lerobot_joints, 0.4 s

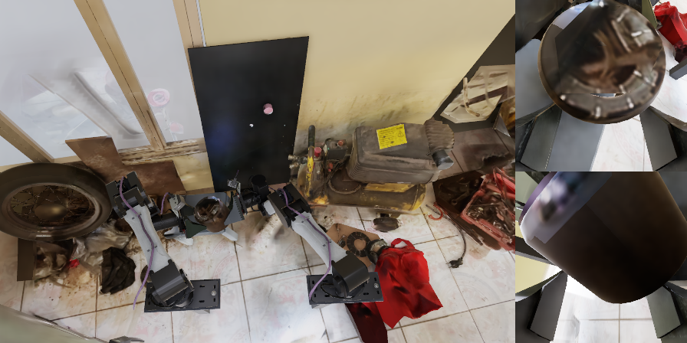R joints 28 204 129 58 -82 41, 315 131 198, -34 94 -4, 52 15 -84, 87. L joints 30 180 97 -54 74 117, 311 231 222, 30 -93 -19, -86 -35 37, 87. Camera -112 34 1413, 46 -3 -89, -4 -100 1
{"right_j1.pos": 27.7, "right_j2.pos": 204.1, "right_j3.pos": 129.0, "right_j4.pos": 58.5, "right_j5.pos": -81.5, "right_j6.pos": 40.8, "right_grip.pos": 100, "left_j1.pos": 29.5, "left_j2.pos": 180.5, "left_j3.pos": 96.5, "left_j4.pos": -53.7, "left_j5.pos": 74.3, "left_j6.pos": 116.8, "left_grip.pos": 100}

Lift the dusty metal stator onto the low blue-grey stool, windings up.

{"right_j1.pos": 30.3, "right_j2.pos": 205.3, "right_j3.pos": 133.9, "right_j4.pos": 55.9, "right_j5.pos": -77.9, "right_j6.pos": 37.6, "right_grip.pos": 100, "left_j1.pos": 30.0, "left_j2.pos": 180.0, "left_j3.pos": 99.2, "left_j4.pos": -55.5, "left_j5.pos": 71.7, "left_j6.pos": 118.8, "left_grip.pos": 100}
